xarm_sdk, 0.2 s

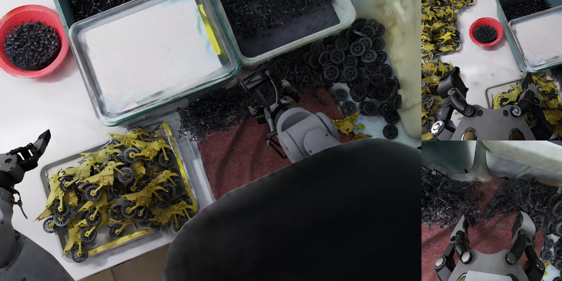R 372 -200 27, 60 -2 -80, 16 -98 15, 99. L 457 348 211, 80 -22 -56, -27 -96 -1, 121. Camera 194 29 944, 14 -6 -99, -37 -93 0
right.set_servo_cartesian([372.3, -200.0, 26.9, 169.5, -35.9, 15.5])
right.set_gripper_position(699)
left.set_servo_cartesian([456.6, 347.7, 211.4, -179.3, -56.0, -16.2])
left.set_gripper_position(850)

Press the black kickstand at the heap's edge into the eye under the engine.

right.set_servo_cartesian([372.3, -200.2, 24.6, 169.5, -35.8, 15.5])
right.set_gripper_position(703)
